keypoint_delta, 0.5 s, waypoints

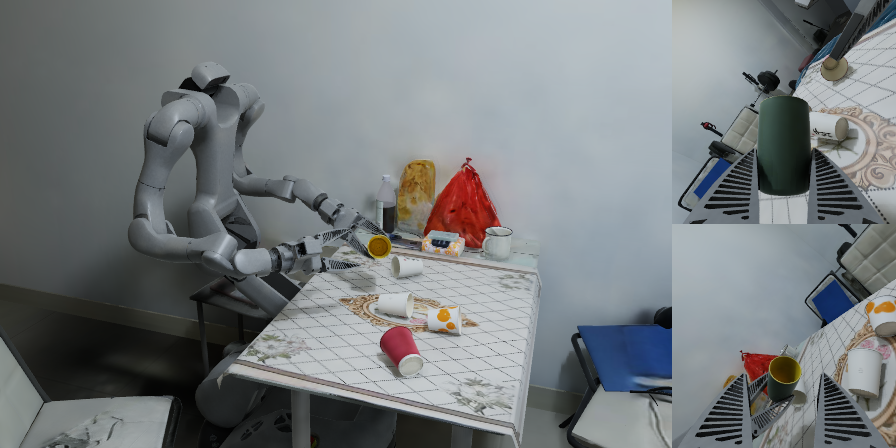R 42 673 1644, 84 8 53, 26 81 -53, 93. L 129 724 1782, 68 32 -66, -62 73 -28, 67. Camera 878, 0 34 94, 100 0 0

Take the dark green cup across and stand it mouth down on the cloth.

R450437437498495502502503499 L502462544516543564488531492
